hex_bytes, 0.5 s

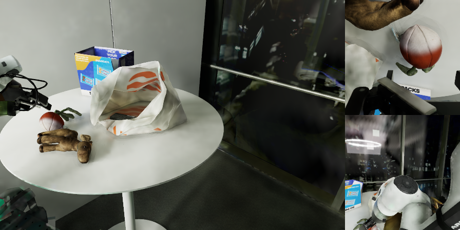R -461 367 739, 26 75 61, -96 17 20, 87. Camera 481, 2 45 89, 100 -3 0

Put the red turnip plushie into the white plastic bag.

83380F87D800800800000
